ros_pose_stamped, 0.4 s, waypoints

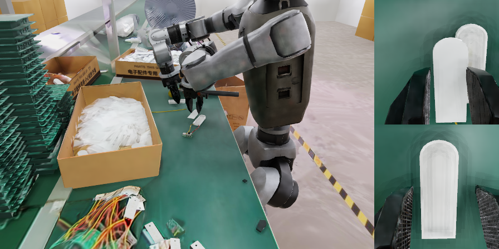R 213 -236 17, -27 -2 -96, -11 99 0, 36. L 157 -105 35, -9 -14 -99, -87 49 0, 20. Camera 228 637 403, -5 -87 -49, -100 6 0
right_pose: {position: {x: 0.2134, y: -0.2355, z: 0.0173}, orientation: {x: 0.053, y: -0.989, z: 0.005, w: 0.135}}
right_gripper: {position: 0.0359}
left_pose: {position: {x: 0.1571, y: -0.1048, z: 0.0353}, orientation: {x: 0.505, y: -0.859, z: 0.040, w: 0.074}}
left_gripper: {position: 0.0204}

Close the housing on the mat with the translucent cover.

right_pose: {position: {x: 0.2143, y: -0.2395, z: 0.0143}, orientation: {x: 0.052, y: -0.990, z: 0.012, w: 0.133}}
right_gripper: {position: 0.0351}
left_pose: {position: {x: 0.1380, y: -0.1027, z: 0.0212}, orientation: {x: 0.497, y: -0.864, z: 0.042, w: 0.069}}
left_gripper: {position: 0.0000}
